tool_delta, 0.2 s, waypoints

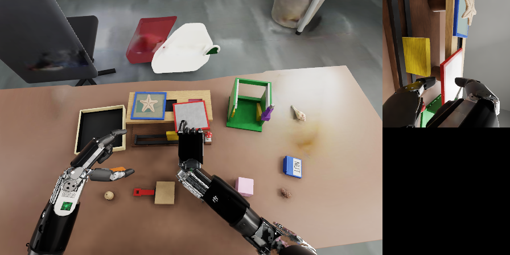R -19 561 290, -7 39 92, -4 -92 39, 30, tips 15 22 149, 1 74 145, -6 34 79, -21 38 75, -39 42 75. L -178 510 193, 87 32 38, -16 -54 83, 97, tips -46 -18 139, -36 102 134, -20 31 71, -5 35 68, 12 40 69. Camera 667, 0 89 46, 100 0 0

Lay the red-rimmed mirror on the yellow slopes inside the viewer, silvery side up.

R498499503500500501488t500504499i500496499
